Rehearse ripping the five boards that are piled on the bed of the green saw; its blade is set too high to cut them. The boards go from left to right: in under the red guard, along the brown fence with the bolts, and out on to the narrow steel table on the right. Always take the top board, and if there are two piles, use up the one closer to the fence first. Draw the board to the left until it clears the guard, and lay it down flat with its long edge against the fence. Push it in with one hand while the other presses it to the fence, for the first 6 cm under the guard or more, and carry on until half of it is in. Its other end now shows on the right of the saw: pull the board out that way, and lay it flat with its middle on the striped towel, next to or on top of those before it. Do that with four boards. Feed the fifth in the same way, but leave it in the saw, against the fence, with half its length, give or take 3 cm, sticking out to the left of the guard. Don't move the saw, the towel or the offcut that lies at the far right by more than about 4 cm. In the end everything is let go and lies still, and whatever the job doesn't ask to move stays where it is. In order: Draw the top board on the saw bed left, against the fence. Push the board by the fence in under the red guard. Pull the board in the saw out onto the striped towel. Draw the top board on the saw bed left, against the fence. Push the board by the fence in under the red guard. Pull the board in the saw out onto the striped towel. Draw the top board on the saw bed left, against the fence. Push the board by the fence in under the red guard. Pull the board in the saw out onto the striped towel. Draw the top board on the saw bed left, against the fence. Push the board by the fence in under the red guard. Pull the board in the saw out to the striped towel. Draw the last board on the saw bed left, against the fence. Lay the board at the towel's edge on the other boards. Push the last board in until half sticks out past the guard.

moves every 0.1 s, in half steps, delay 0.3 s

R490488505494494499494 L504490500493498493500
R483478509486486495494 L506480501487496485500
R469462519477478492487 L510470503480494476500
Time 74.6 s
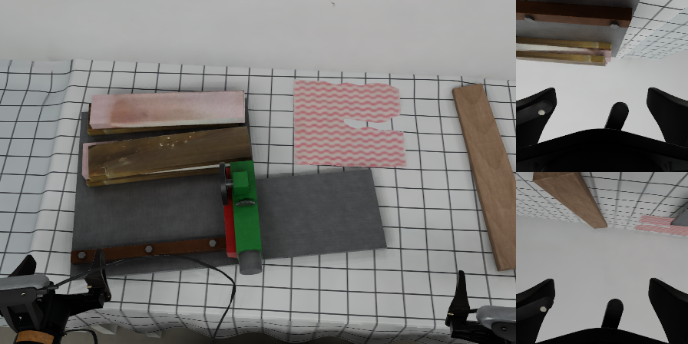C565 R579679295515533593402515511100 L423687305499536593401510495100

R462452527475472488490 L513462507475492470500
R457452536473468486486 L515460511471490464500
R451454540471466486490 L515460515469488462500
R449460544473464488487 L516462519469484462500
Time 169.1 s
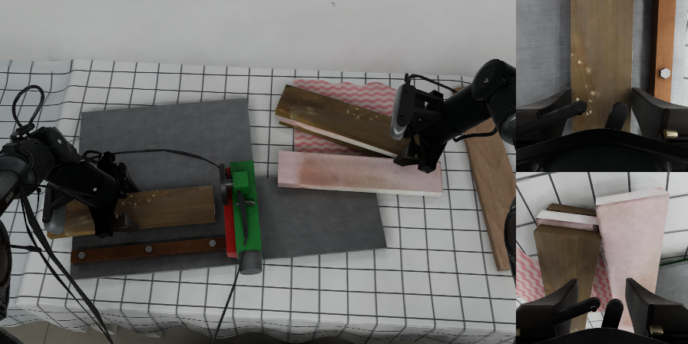C565 R556703356463593508478500402050 L441710330533594501512497401064

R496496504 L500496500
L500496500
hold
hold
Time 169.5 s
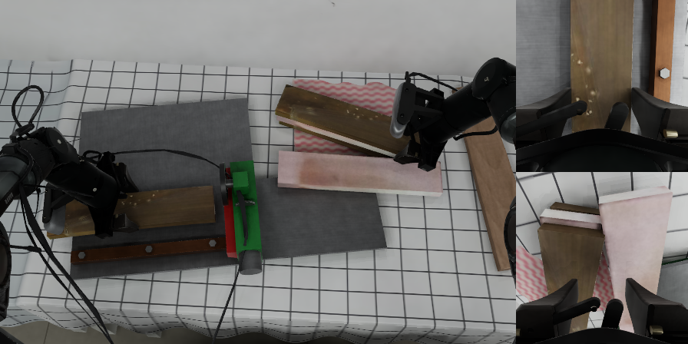C565 R556703357463593509478501402050 L441709330533594501512497401064

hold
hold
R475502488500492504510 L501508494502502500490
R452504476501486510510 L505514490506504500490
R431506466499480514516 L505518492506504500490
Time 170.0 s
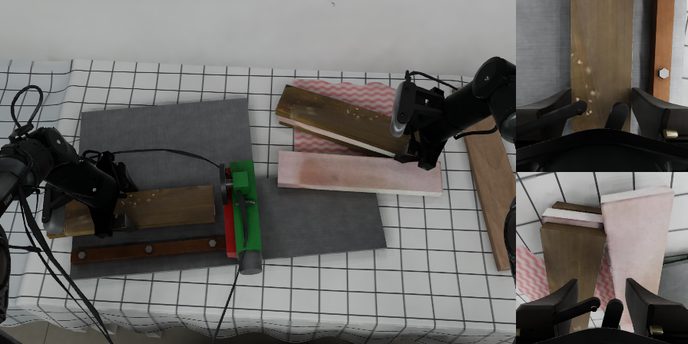C565 R556702357463593509478501402050 L441709330533594502512498401064

R420504460501476516512 L506516498
R421500462503476516516 L504512504
R423498462503478516511 L504512504
R450496474503486512505 L504510502500500500514
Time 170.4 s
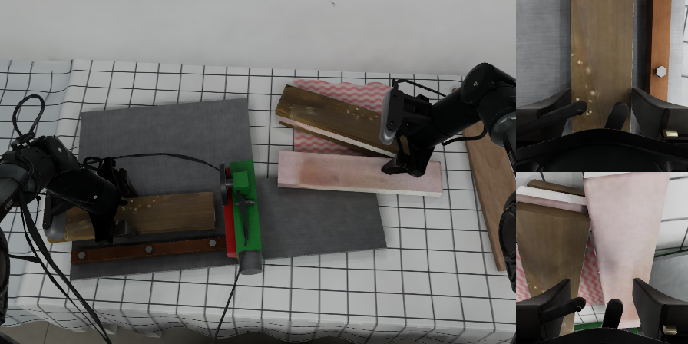C565 R548704353457590504486498401070 L441711328532595503510500400064

R475492484502492506500 L504510500498500498511
R491492493 L504508500498500498507
R498492496 L504508498
R500492496 L504508498
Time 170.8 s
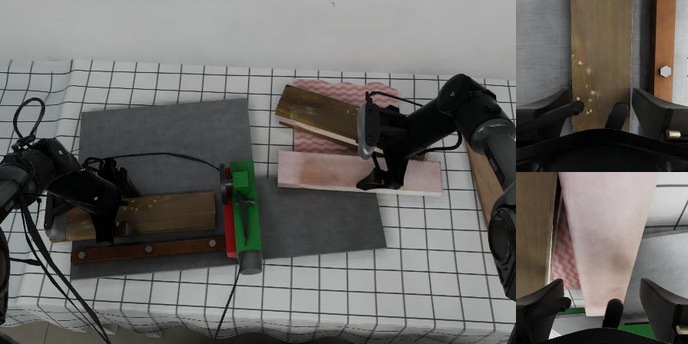C565 R538705349451587501495498400081 L441712329532595505510502400070

R500492496 L502510498
R500494496 L500478498
L496446498
L496450500
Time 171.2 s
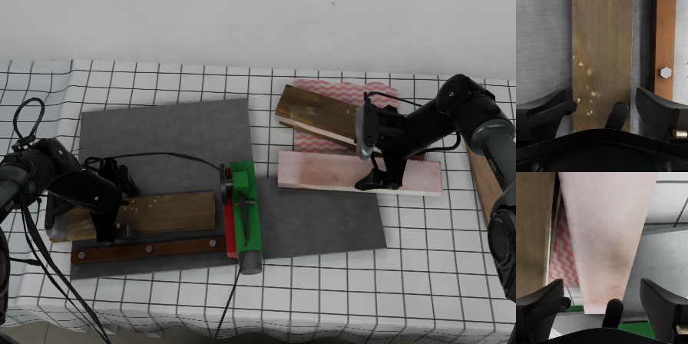C565 R538704349451587501496499400081 L442712329533594505510502400074

L466464497
L433482491498498504500
L437486493
L431490492501502510486
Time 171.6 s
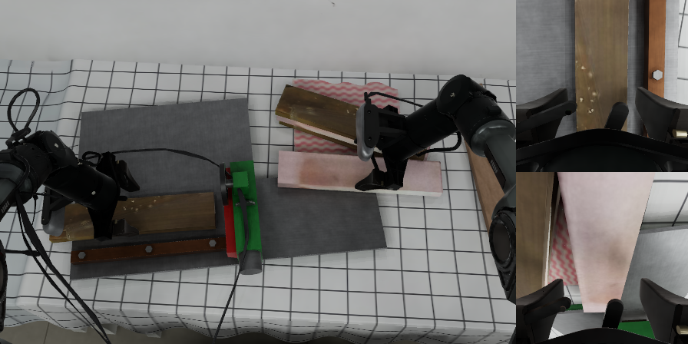C565 R538704348451587501496499400081 L441707329534594504510500400074

L421492490501502514486
L431492492501502512493
L427494490499502514484
L421498490499500518485
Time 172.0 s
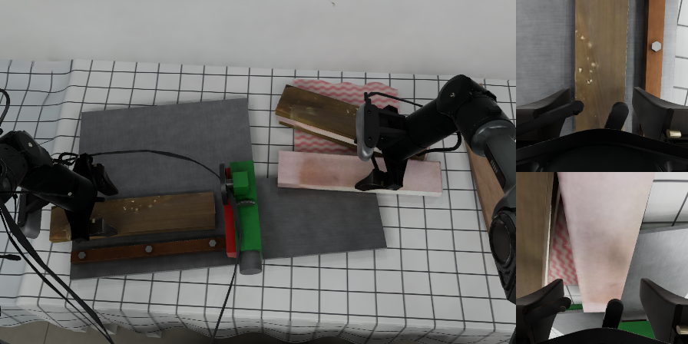C565 R538704348451587501496499400081 L430706327531595504512500401061

L433498491499500516493
L431498492499500518484
L431498494499500516484
L431500496499500516492
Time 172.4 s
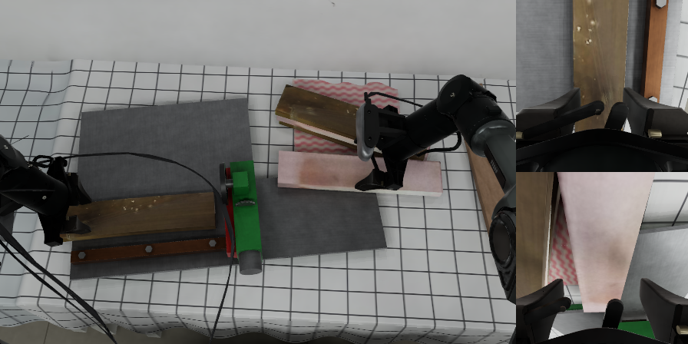C565 R538704348451587501496499400081 L419707325523597503512500401046

L446500496499500514500
L454500498499500512486
L458500499501500510486
L460500499501500510493
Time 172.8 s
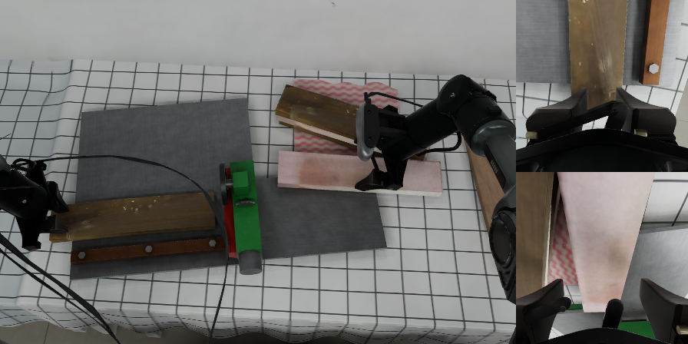C565 R538704348451587501496499400081 L411707324517599502513500401030

L464500501501500510500
L468500501501500508500
L468500501501500508500
L470500500501500508500
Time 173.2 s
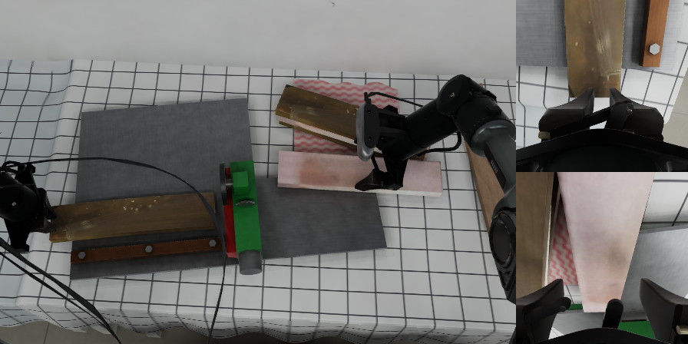C565 R538704348451587501496499400081 L406707323513599501513500401016

L470500500501500508500
L474500502500500506500
L480500502
L484498503
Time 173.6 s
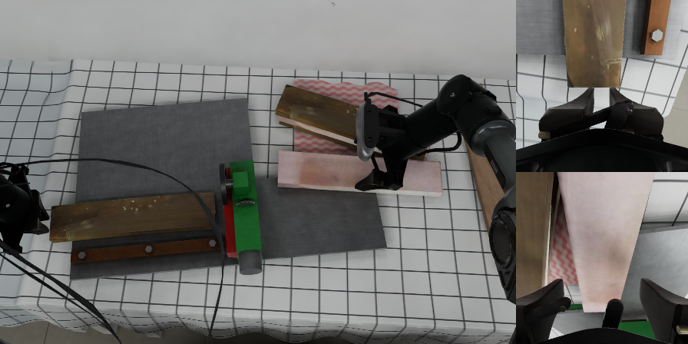C565 R538704348451587501496499400081 L403707323511599501513500401016

L486498503
L486498503
L488498503
L490498503
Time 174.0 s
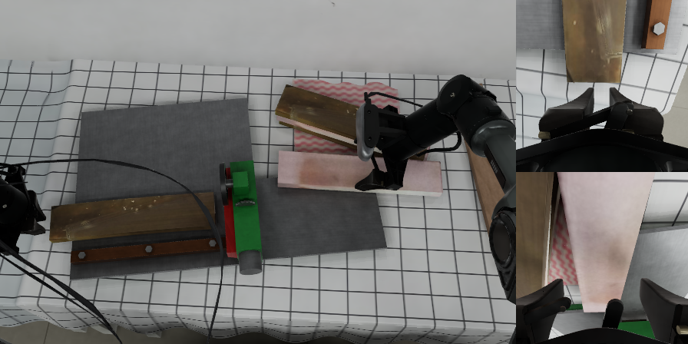C565 R538704348451587501496499400081 L402708323510599501513500401016

L494500502
hold
hold
hold
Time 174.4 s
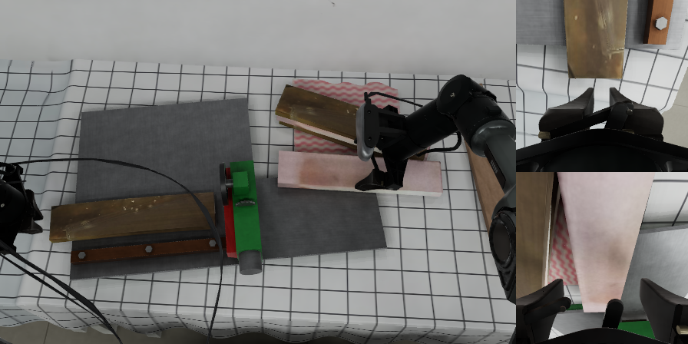C565 R538704348451587501496499400081 L401707323509600502513500401016

hold
R500516500
R502528500
R502534500
R500534500
R500534500
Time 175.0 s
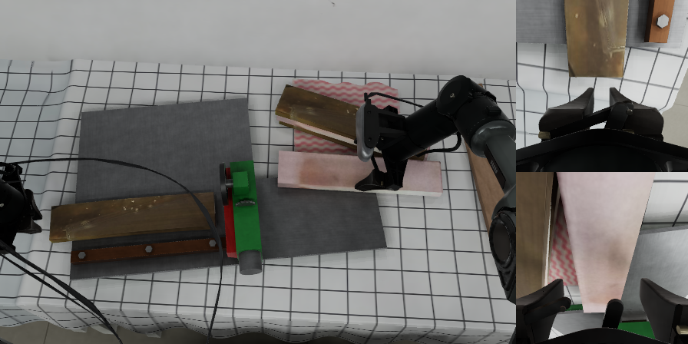C565 R538704348451587502496500400081 L401708323509600502513500401016

R500534500
R500532498
R500532498
R500532498
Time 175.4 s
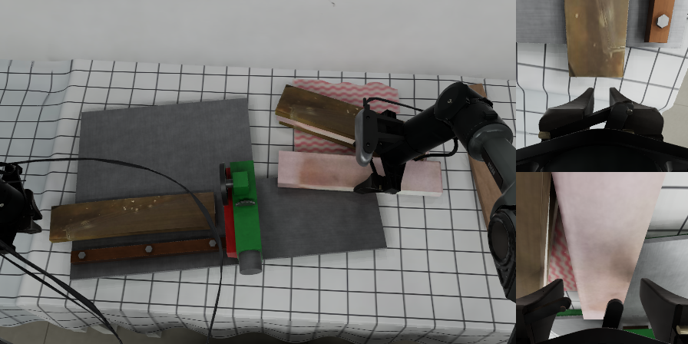C565 R538708348451587503496501400081 L401708323509600502513500401016

R500526498
R500520498
R500516498
R500514498
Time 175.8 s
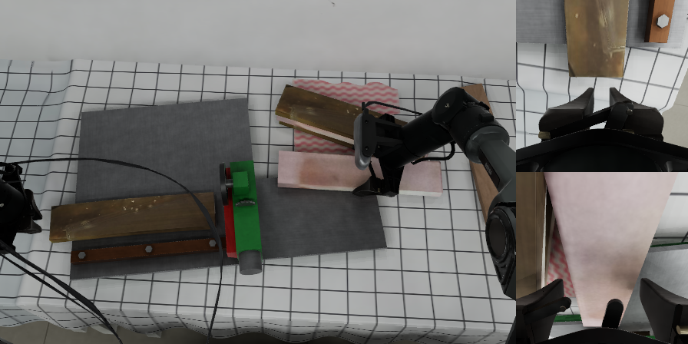C565 R538711348451587503496501400081 L401708323509600502513500401016

R500514496
R500514496
R502512498498500500468
R502508498498500500468
R500504500500500500482
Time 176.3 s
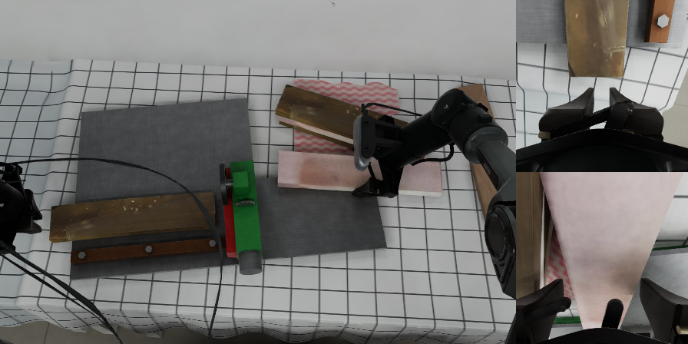C565 R538712348451587502496500400081 L401708323509600502513500401016

R500502500500500500487
R500502500500500500487
R500502500500500500487
hold
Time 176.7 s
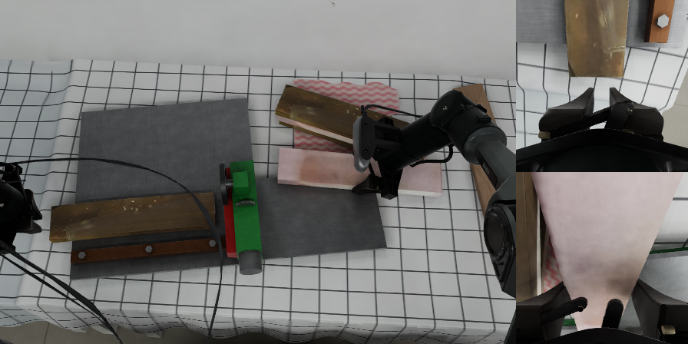C565 R538713348451587502496500400063 L401708323509600502513500401016

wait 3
R501492490
R503484482
R503448486
R501412492
R498414528500510500490
R497428564504520500490
R500450570504522500490
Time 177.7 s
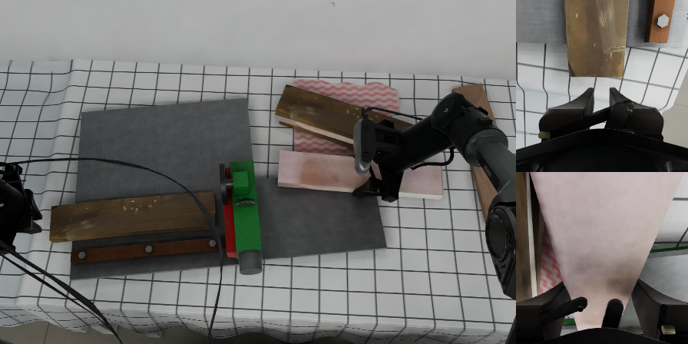C565 R538711346451587501496499400063 L401708323509600502513500401016

R500470572502524500490
R500480576500524500490
R500480570500522500490
R498476574500524500490
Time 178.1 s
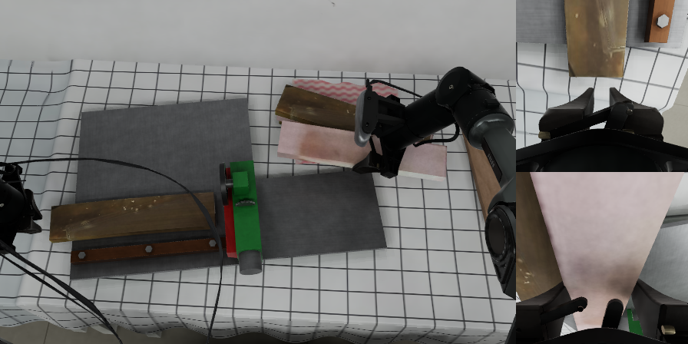C565 R538704357451587507485500401063 L401708323509600502513500401016

R498474578500526500490
R498474570502522500490
R497488540502514500490
R497502516
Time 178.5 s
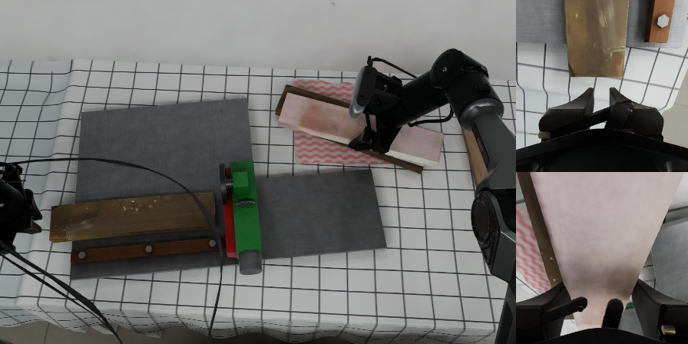C565 R538705368453587512473499404063 L401708323509600502513500401016

R497504506
R496506504
R496504502502500500516
R496500500502500500516
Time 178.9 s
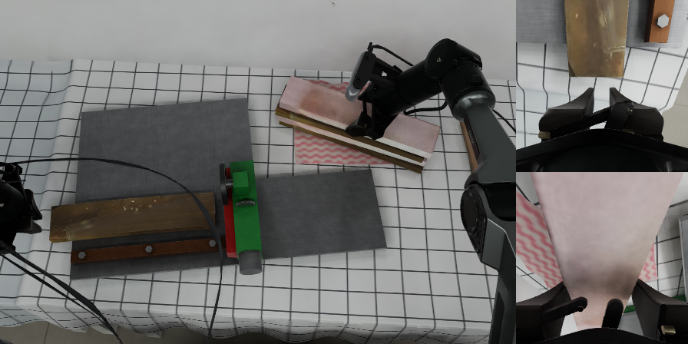C565 R538706375454587515466498406063 L401708323509600502513500401016

R496500500500500500510
R496492500
R496488502
R496486502
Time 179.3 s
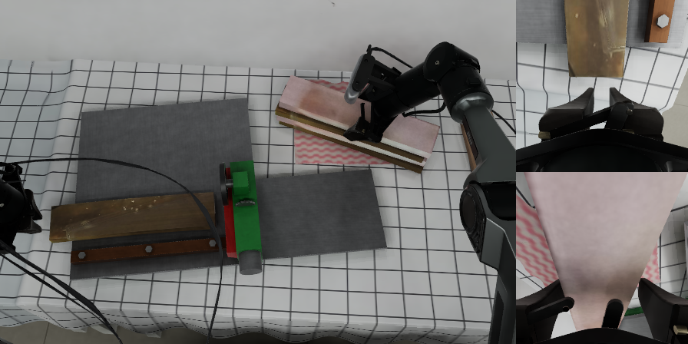C565 R538708375454587515466499406078 L401708323509600502513500401016

R496450500506500500500
R498414498510500499500
R480412482512498501487
R461424461510494499487
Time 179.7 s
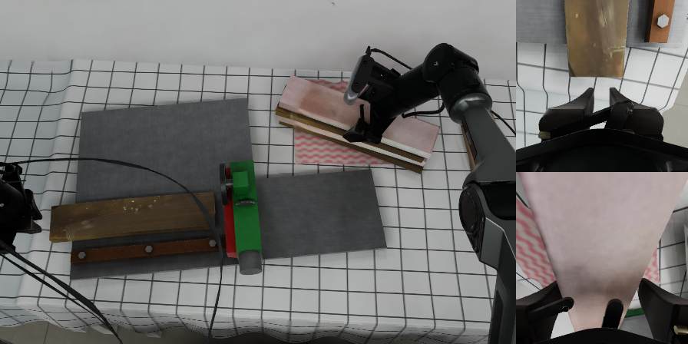C565 R538708375454587515466498406078 L401708323509600502513500401016

R452452450506494500494
R447466446504494500487
R447466446504494500487
R452464452506494500494
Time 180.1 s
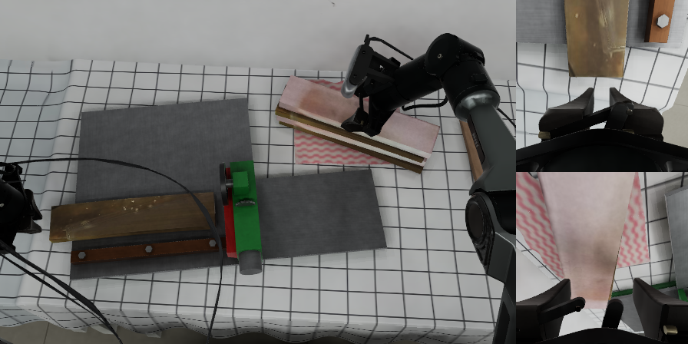C565 R532696370453586518469503405065 L401708323509600502513500401016

R450462450506494501486
R450462448506494501487
R452466450506496500494
R450464450506496500486
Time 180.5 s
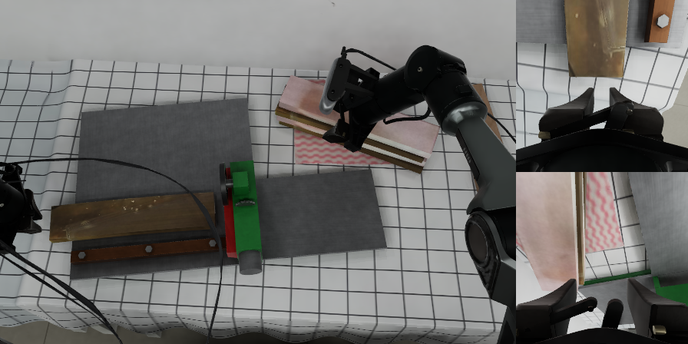C565 R524692362452586517473504404049 L401708323509600502513500401016

R448464448506496500486
R454466452506496500494
R454466450506494500487
R452466448506494500487
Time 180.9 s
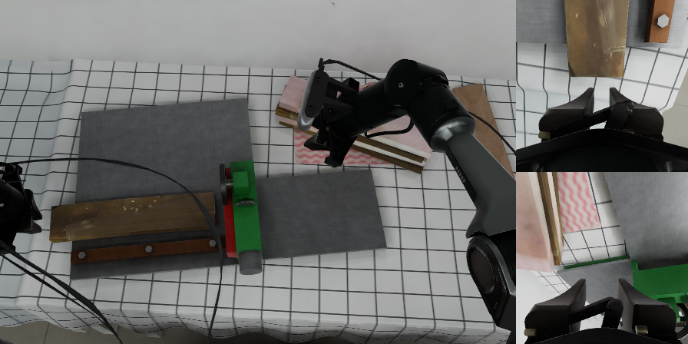C565 R514686352450585517478506403027 L401708323509600502513500401016

R454466452506494500494
R446468456508494499485
R440470459510494499486
R443474463510494499500
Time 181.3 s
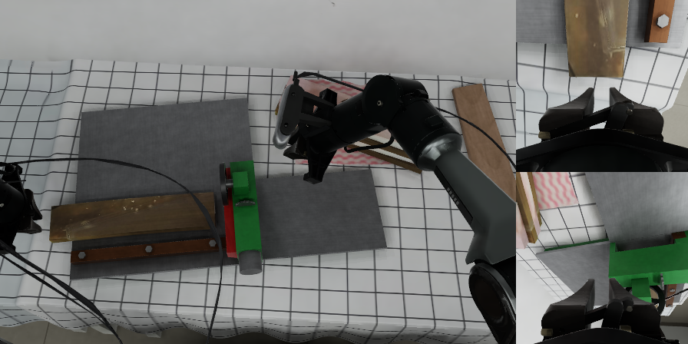C565 R504682343449585516483508402014 L401708323509600502513500401016

R437478471510494499500
R432480480512494499500
R431480486512494501500
R425486496514494501500
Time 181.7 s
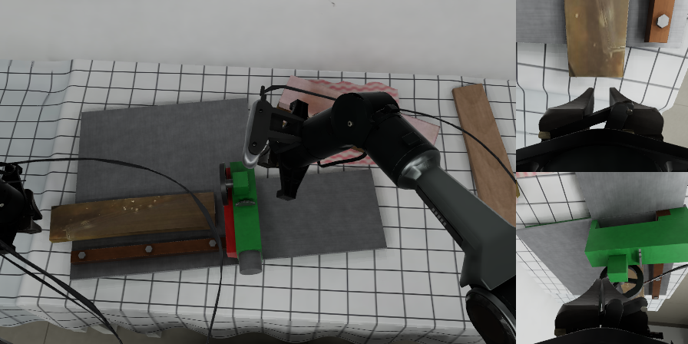C565 R494679336449584516488512401000 L401708323509600502513500401016

R422494502514494499500
R424496506514494499500
R423502510514494499500
R421506513514492499500
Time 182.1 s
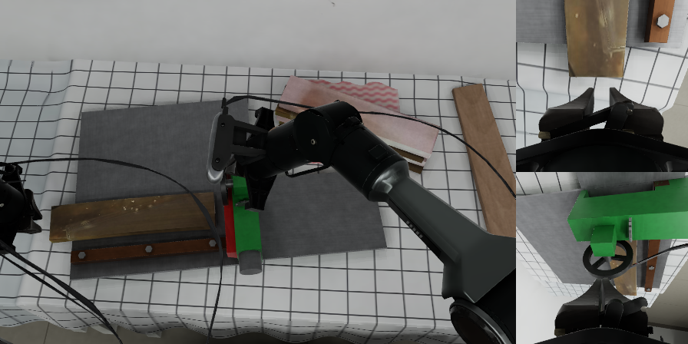C565 R481677333448583519493518402000 L401708323509600502513500401016

R427508514514494497500
R429518516514494497500
R427526518512494495500
R433528518510494495500
